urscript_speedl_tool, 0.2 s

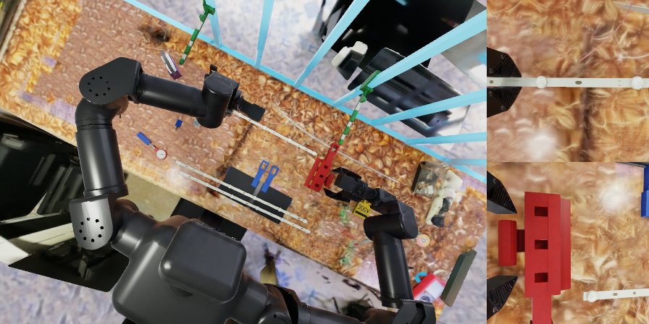R 363 981 -96, -30 94 15, 43 0 90, 76. L -49 962 193, -1 100 1, -46 1 -89, 11. Camera 996, 0 100 -2, 100 0 0

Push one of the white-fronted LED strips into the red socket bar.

speedl(in_tool([0.000, 0.002, -0.001, 0.01, 0.02, 0.00]), a=5) # right
rq_move(167) # right
speedl(in_tool([0.000, 0.000, 0.000, 0.00, 0.00, 0.00]), a=5) # left
rq_move(255) # left
